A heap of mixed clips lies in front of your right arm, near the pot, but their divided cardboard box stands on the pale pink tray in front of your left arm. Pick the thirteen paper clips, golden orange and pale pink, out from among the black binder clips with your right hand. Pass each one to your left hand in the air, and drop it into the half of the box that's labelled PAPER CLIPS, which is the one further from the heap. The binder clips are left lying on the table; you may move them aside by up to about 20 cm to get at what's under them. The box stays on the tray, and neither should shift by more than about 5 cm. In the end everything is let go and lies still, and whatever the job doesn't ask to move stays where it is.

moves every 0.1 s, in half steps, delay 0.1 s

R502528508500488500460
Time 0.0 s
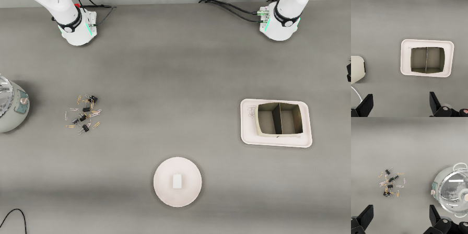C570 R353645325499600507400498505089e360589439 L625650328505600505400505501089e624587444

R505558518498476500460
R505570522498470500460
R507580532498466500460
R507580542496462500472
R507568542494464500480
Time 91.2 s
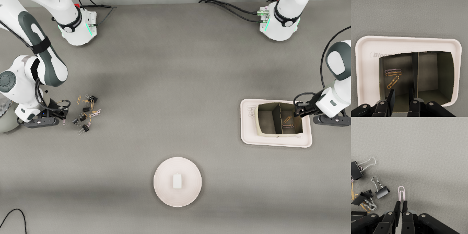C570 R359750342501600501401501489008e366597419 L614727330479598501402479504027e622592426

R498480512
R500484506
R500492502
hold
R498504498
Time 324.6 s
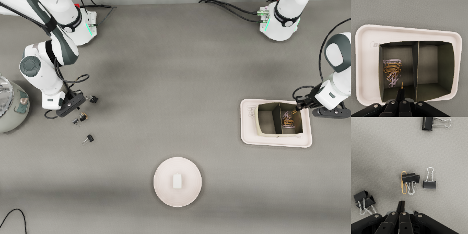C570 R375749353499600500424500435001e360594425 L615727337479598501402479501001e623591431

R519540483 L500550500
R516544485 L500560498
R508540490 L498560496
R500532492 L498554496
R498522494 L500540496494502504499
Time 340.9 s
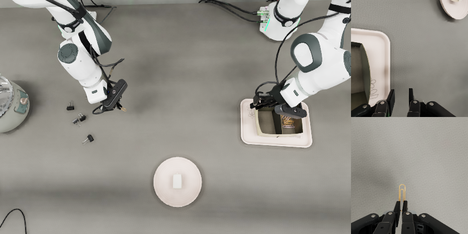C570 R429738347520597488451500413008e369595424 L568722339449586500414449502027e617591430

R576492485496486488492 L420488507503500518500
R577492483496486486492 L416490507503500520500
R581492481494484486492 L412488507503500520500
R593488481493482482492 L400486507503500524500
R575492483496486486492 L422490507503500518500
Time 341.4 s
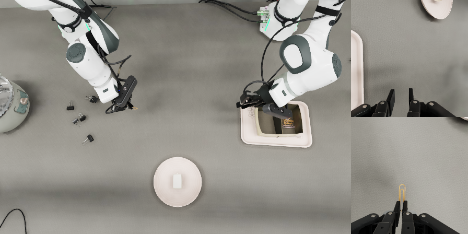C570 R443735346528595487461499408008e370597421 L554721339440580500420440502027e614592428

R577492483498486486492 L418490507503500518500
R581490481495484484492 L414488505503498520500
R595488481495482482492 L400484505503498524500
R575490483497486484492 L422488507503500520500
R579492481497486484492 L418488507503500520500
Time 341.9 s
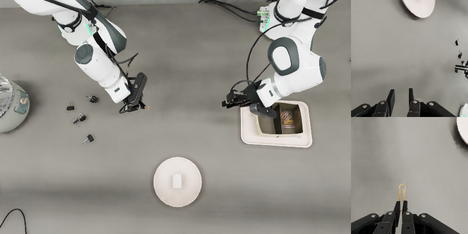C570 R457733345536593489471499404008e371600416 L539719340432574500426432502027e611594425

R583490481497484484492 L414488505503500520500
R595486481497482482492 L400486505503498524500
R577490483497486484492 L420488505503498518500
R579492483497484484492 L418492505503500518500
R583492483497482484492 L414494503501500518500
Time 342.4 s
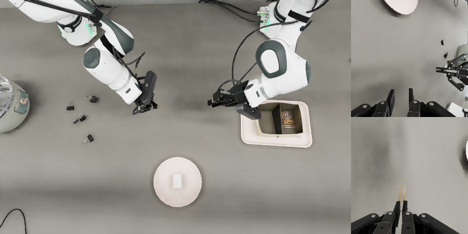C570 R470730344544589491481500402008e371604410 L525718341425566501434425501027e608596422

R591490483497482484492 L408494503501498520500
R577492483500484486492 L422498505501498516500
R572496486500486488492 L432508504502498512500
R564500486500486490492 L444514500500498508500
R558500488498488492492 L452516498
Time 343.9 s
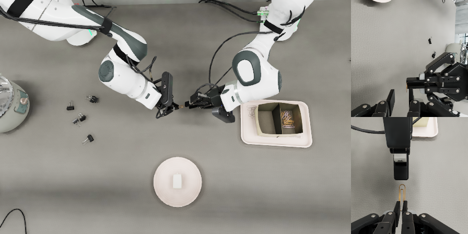C570 R493727341557582499497501400008e374615399 L503722342418558503442418501027e601603413

R512504494 L490500500
R510504494 L490498500
R510504496 L492500502
R508502498 L496500502
R506500500
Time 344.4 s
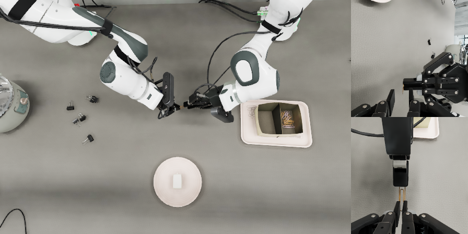C570 R494728340557582499499499400008e374617398 L501722342418557501443418501027e600604413

hold
L504498498
L504498498
R496498502
R496498502
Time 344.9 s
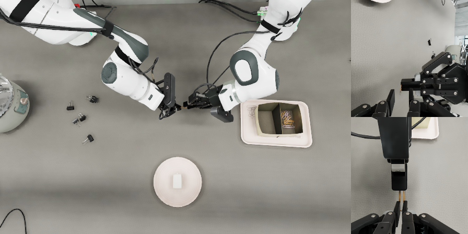C570 R495728340557582499499500400008e374618397 L501722342418557501443418501027e600604413

R496498500
R496498500
R496498502
R496498502
R496498500 L494502502
R496498502 L488508502
R496498502 L484512501
R496498502 L480516499
R496498502 L484518497
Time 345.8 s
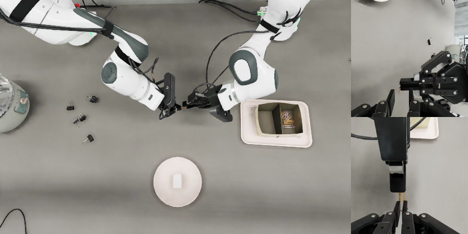C570 R495728340557582499498500400008e374618397 L500722343418557501443418501027e599604413

R496498500 L486518494
R496498500 L492516492500500500474
R496500502 L494514492500498500474
R496500502 L496512492500498500475
R496502502 L496510494500498500490
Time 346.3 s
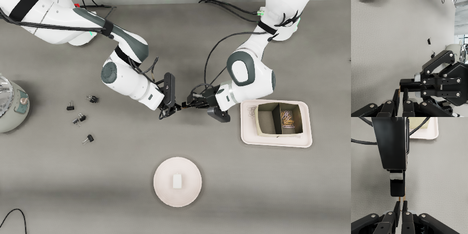C570 R495728340557582499498500400008e374617397 L499724343418557501443418501006e598605412

R498504504 L494504496
R498504504 L494504496
R500502504 L494504496
L496504496
L496502494
L498502494
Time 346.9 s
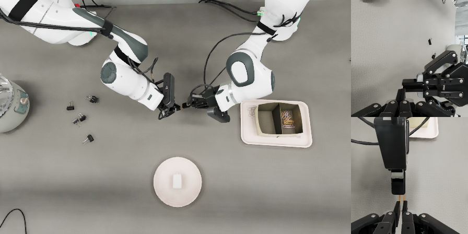C570 R494728340557582499498500400008e374617397 L499724343418557501443418501002e598605412

R504500502 L498500494
R504500502500498498522 L500500496
R504500504500498498522 L500500496
R500502504500498498522 L508494496
R492506500500500498512 L516490499
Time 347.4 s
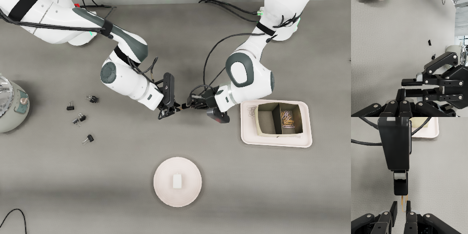C570 R494728341557582499499500400024e374617397 L498724342418557501443418501002e598606411

R476504493500502502520 L548492504500502494498
R464500493500506506520 L578494503502502488498
R454498494500508510519 L606494504501502482498
R458494493500506508507 L595492515501502484498
R454490490498508510500 L601488527505502484498
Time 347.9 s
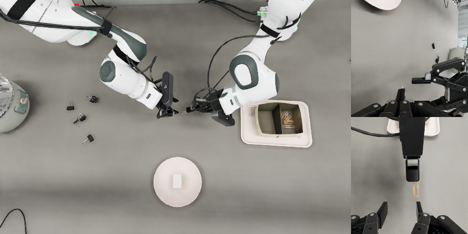C570 R492728342556583499497501400050e373616398 L504726337420560499440420502002e599605411

R450490488498510512500 L603486537505504482498
R446490488500510514500 L615486538507504478498
R454492488500508512500 L595484537507502482498
R454492488500508512500 L599484539507502482498
R452490488500510512500 L603486541507502482498
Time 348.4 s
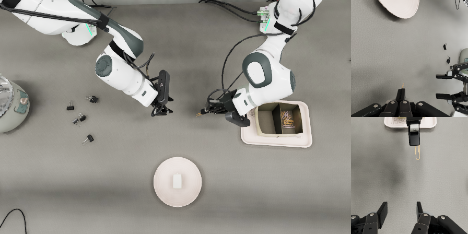C570 R486727342551586497493500400051e373611402 L519726336426567498433426503002e603602414

R445490486500512512500 L615490540507502478498
R455492485500510510500 L595490539507502484498
R456490487500508510500 L597488539507500482498
R454488488500510512500 L601488541507500482498
R450488488500510512500 L613490540507500478498
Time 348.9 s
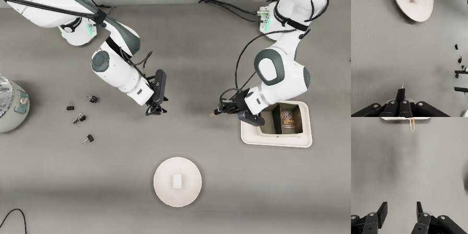C570 R480725342546589495489500401051e372607407 L533726335432574498426432503002e607598418

R458488487500508510500 L593488541507500484498
R458488489500508510500 L597486541507500484498
R456486489500510510500 L601488543507500482498
R452486488502512512500 L613490542509500478498
R460488487500510510500 L591488543509500484498
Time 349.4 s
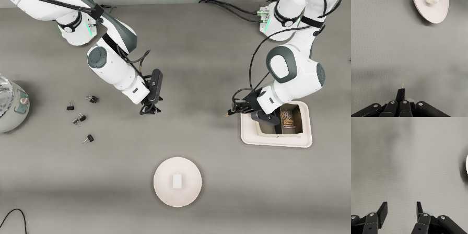C570 R474724342541591494485500401051e372604411 L547727334440580498420440503002e610596421

R460486487500508510500 L593488543507500484498
R458484489500508510500 L598488545507500484498
R454484490502510512500 L610490546509500480498
R462486489500508508500 L590488545509498484498
R462484489500508508500 L592486545509498484498
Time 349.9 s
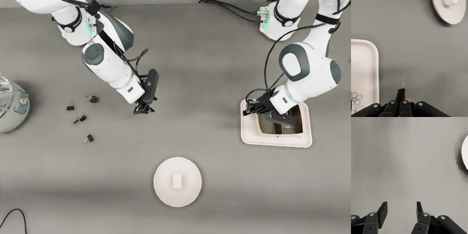C570 R468723342535593493480501402051e372601415 L563727333448585497415448504002e613594423

R460484489500510510500 L596488547509500484498
R454484490502510512500 L608490548509500480498
R464484489500508508500 L586488549510498486498
R464484489500508508500 L588488549510498486498
R462484489500508510500 L592488551509498484498
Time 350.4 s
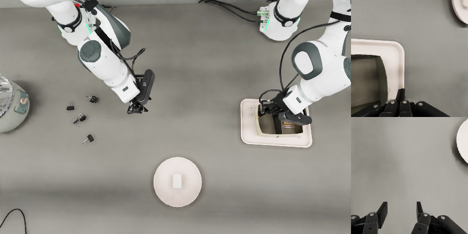C570 R462721342530595493476500403051e372598419 L577727332456590497410457504002e616593425

R456484489502510512500 L606490551509498482498
R466484489500508508500 L584488549510498486498
R464482489500508508500 L586488551510498486498
R462484489500508510500 L590490551509498484498
R458484489502508512500 L596490551509498482498
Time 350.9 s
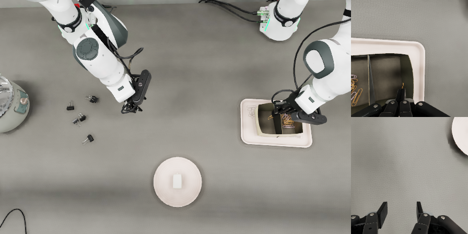C570 R457720342525597493471501404051e372596422 L591728332465594497406465504002e619592426

R466484489500506510500 L582490551510498486498
R470484489500506508500 L574488552510496488498
R474486489500504506500 L564490552510498488498
R476486489500504506500 L558490552510498490498
R478488489500504506500 L552490552510498490498
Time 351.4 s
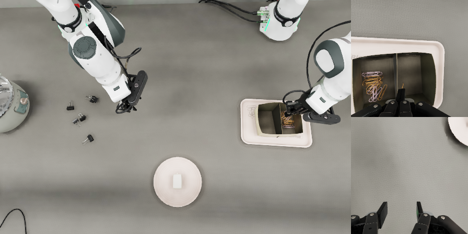C570 R451719342520598494467501405051e372595425 L604728331472596497404473504002e621592427

R480488489498504506500 L546488553510496492498
R482488489 L542488553510496492498
R484488489 L538488553510496494498
R484490489500502504500 L536488553510496494498
R484490489 L536488553510496494498
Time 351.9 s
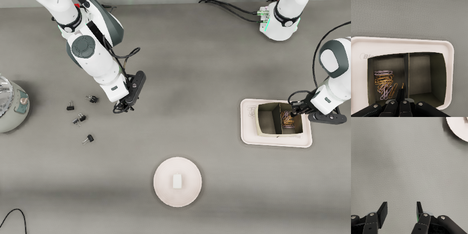C570 R449718342518598494466501406051e372594426 L609728331476597497403476504002e622592427

R486488488 L536488553510498494498
R490488486 L528488553510498494498
R492488488 L522488553510498496498
R492490488 L518488553510496498498
R494490488 L516488554510496498498
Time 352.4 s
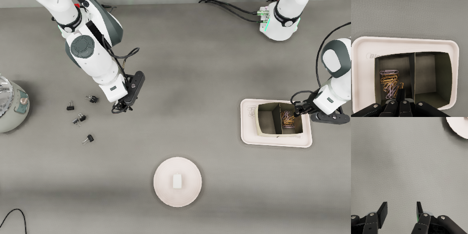C570 R448718342517598495465501406051e372594426 L612728331478597497403478504002e622592427

R494490488 L516488554510496498498
R496492488 L516488554510496498498
R500492492 L514486546506498498498
R504494494 L507486532
R506498498 L503488516
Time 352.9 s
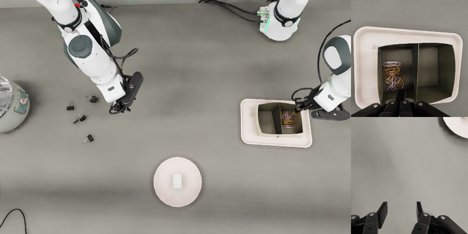C570 R446717341516598494464500407051e371594427 L614728336479598500402479502002e623591429

R506500498 L500492506
R504502498
R504502498 L500504494
L500506492
R502504500 L500506492
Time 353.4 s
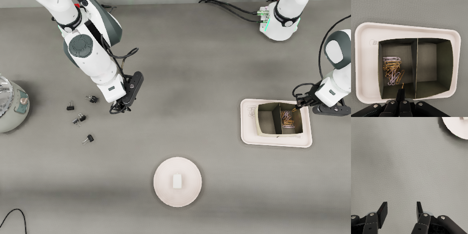C570 R447716341516598494464500407051e372594427 L614726339479598500402479501002e624590433

R502504500 L500506492
R502504500 L500506492
R504504500 L500506492
R504504500 L500506492
R504504500 L500506492
R504504500 L500506492
R504502500 L500506492
L500504494
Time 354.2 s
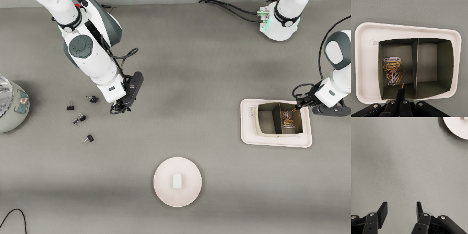C570 R447717341516598494465500406051e372594427 L614726338479598500402479501002e623590433

L500502496
hold
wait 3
L500528502
L500558502
L500562502500502500498
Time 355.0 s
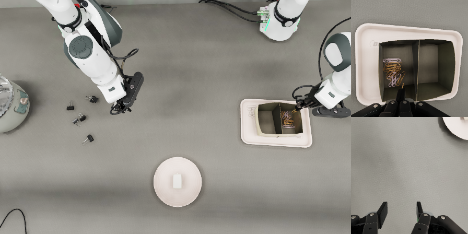C570 R447717341517598494465500406051e372594427 L615728338480598500402480501002e623591431

L498576502
L496580502498504502498
L494568498498504504498
L496554498
L496532496496502504524
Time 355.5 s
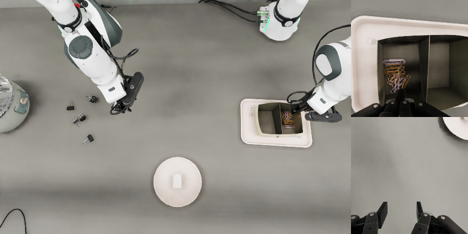C570 R447717341517598494465501406051e372594427 L616740339481598502402481503002e621594423

L496514492496500504524
L496502492496500504524
L496498494496500504512
L496498496496500504500
L496498498
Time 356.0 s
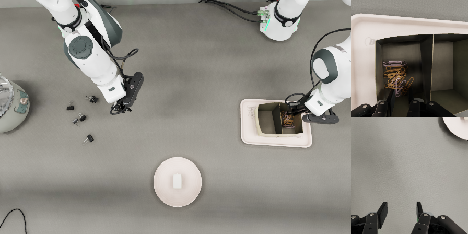C570 R447717341517598494465501406051e372594427 L615743338481598502402481503026e621595420

hold
hold
hold
hold
hold
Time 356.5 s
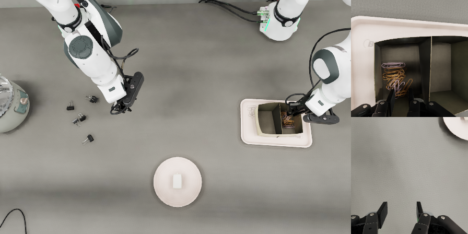C570 R447717341517598494465501406051e372594427 L615743337479598501402479503026e621595420

L500488504
L500474504
L500448504
L500422504
L500390508502500500524
L502368512504498500524
L507352516504498500523
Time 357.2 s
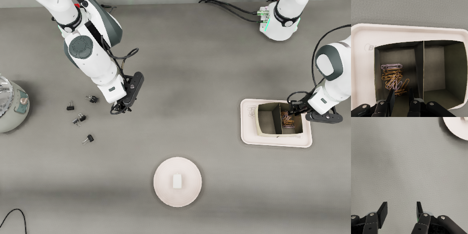C570 R447717341517598494465501406051e372594427 L614736336479598499402479505033e622593425

L509346516504498498511
L511386518
L513430518504496496500
L513470518506496496500
L515494518508496496500
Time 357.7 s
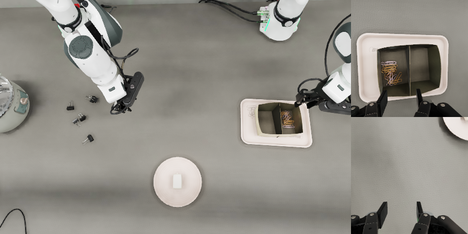C570 R447717341517598494465501406051e372594427 L613715336477597498403477506050e625588439

L515500520508496496500
L515498518508496496500
L510496514506496496500
L504494508
L498492502
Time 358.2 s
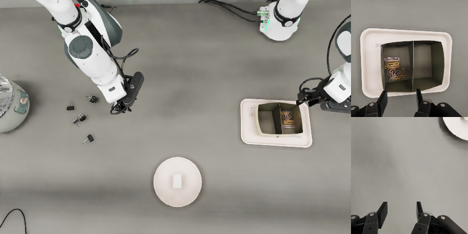C570 R447717341517598494465500406051e372594427 L615715338479598500402479503050e625588439

L494492500
L494492498
L496492498
L498494500
hold
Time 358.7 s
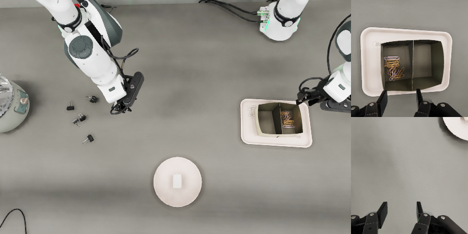C570 R447716341517598494465500406051e372594427 L615715338479598501402479503050e625588440

hold
hold
hold
hold
hold
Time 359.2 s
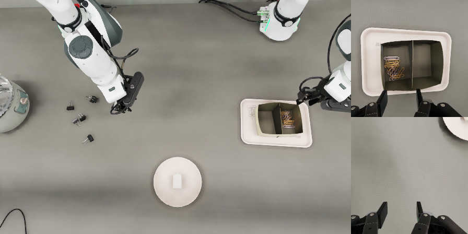C570 R447716341517598494465500406051e372594427 L615714338479598500402479503050e625588440

hold
hold
hold
hold
hold
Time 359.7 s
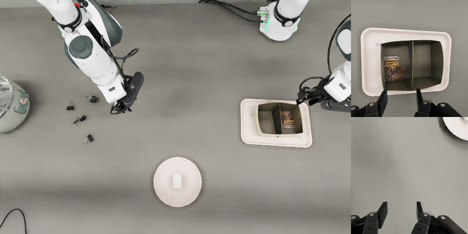C570 R447716341517598494465500406051e372594427 L615714338479598500402479503050e625588440

hold
hold
hold
hold
